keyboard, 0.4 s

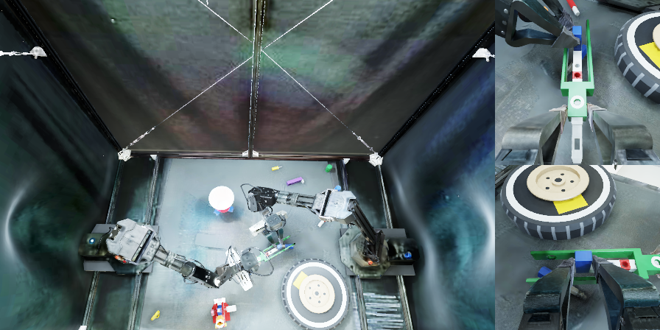R 140 1142 219, 42 49 -76, -87 0 -48, 18. L 56 1164 162, 69 61 39, 49 0 -87, 19. Camera 1238, 2 90 44, 100 -2 0

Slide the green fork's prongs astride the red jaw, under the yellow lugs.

R> a9 s5 x5 L> x19
